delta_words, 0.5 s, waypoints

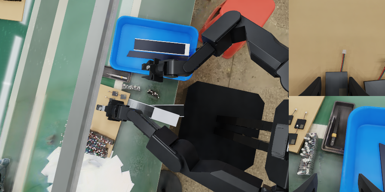R -4 1004 171, -74 68 2, 4 1 100, 45. L -191 1107 -3, -56 82 11, 20 0 98, 30. Camera 1133, 0 100 6, 100 0 0

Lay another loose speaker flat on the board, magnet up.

R up 1 near 1 tipaway 0 open 1 L right 60 up 60 near 20 tipaway 1 ccw 3 tipleft 8 open 15
